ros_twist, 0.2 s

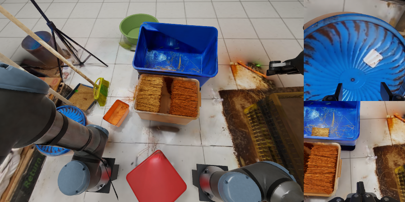R 372 -380 671, 47 -3 -88, -3 -100 2, 0. L 222 637 353, 17 -21 -96, 97 20 13, 60. Camera 71 -3 1015, 44 5 -89, 6 -100 -3

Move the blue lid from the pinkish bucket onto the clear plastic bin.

right_twist: {linear: {x: 0.000, y: 0.000, z: 0.000}, angular: {x: 0.00, y: 0.00, z: 0.00}}
right_gripper: {position: 0.000}
left_twist: {linear: {x: -0.252, y: 0.093, z: -0.037}, angular: {x: -0.19, y: 0.16, z: 1.41}}
left_gripper: {position: 0.060}
